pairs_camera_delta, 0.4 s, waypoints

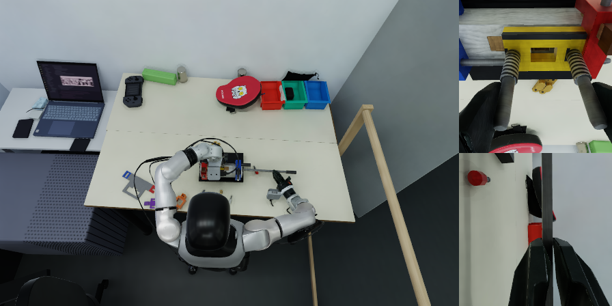R 200 87 1147, -47 -74 48, 4 -56 -83, 8. L -60 36 1105, -2 23 97, -100 -2 -2, 70. Camera 1126, 2 -48 -88

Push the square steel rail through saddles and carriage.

R: position x=-8 y=+0 z=-1 rotation rx=+3.0 ry=-0.1 rz=-2.0 grip=-8 | L: position x=+0 y=+0 z=+0 rotation rx=-0.1 ry=+0.0 rz=+0.1 grip=-41
